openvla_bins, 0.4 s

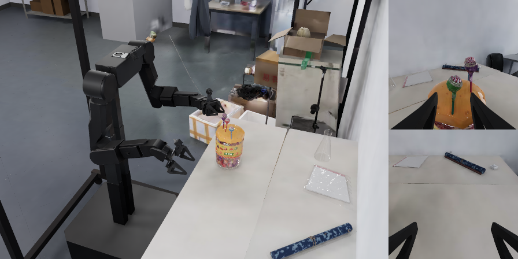R -26 166 1713, 87 50 -5, -35 53 -77, 99. L 137 -93 1996, 57 37 -73, -82 32 -48, 43. Camera 1318, 0 -83 -56

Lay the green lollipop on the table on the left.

128 128 128 128 128 128 255 143 141 109 124 130 127 108
